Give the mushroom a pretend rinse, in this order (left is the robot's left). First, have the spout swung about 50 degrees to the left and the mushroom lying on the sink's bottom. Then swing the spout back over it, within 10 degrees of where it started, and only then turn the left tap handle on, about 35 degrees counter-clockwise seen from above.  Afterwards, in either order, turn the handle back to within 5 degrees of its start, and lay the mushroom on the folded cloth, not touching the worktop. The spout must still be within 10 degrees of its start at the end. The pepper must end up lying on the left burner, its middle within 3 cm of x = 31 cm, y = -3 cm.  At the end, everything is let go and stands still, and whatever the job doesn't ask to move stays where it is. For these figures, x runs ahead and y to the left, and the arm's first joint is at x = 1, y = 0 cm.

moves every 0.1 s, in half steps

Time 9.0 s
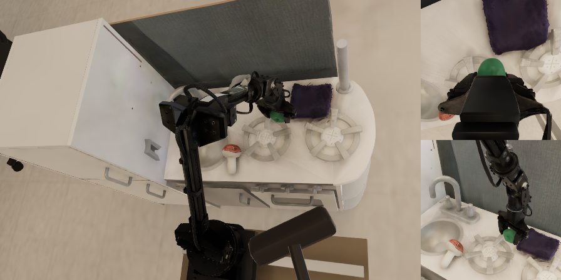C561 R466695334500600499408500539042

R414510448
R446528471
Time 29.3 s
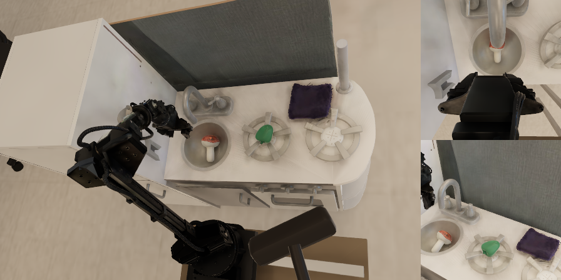C561 R408682326498600505401497514041

R515638478493498495500
R514624485494498497500
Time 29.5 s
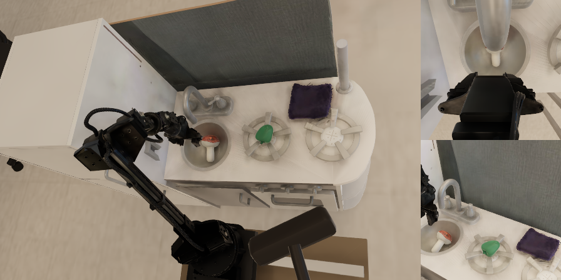C561 R409695325499600503401498514041

R514610485494498497500
R506562490495496499500
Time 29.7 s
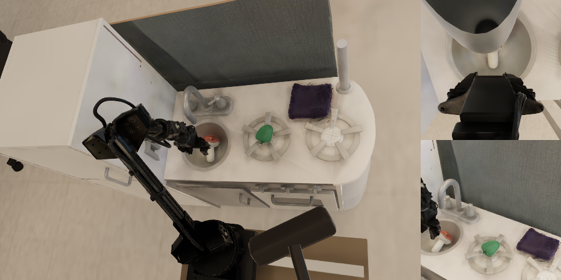C561 R410705321501600500401501514041

R504522495
R500502504
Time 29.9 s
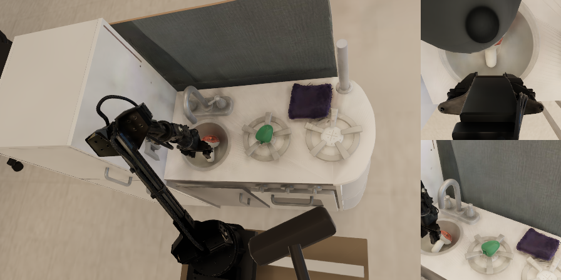C561 R411707321501600499401501513041

R500498507
R499498505
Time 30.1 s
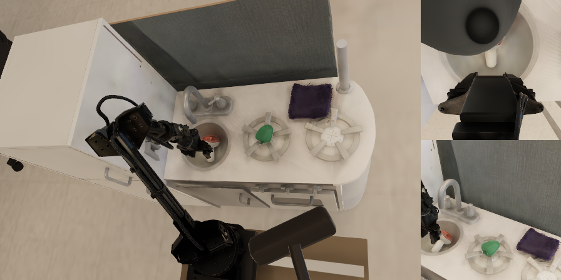C561 R411707321501600499401501513041

R500500504
R499500505
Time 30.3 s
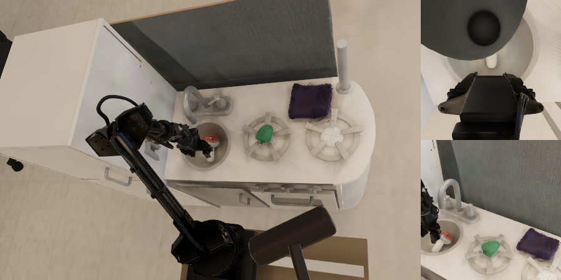C561 R410707321501600499401501512041

hold
hold
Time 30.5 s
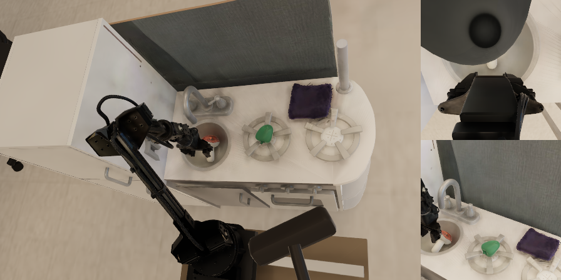C561 R410707322500600499401500512041

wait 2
R501528509505502501500
R504558519508502502500
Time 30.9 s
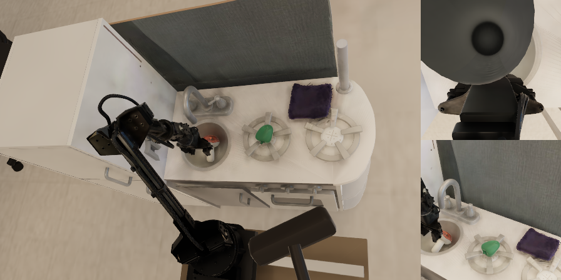C561 R410709324499600503401499513041

R504568511505500501500
R506560506
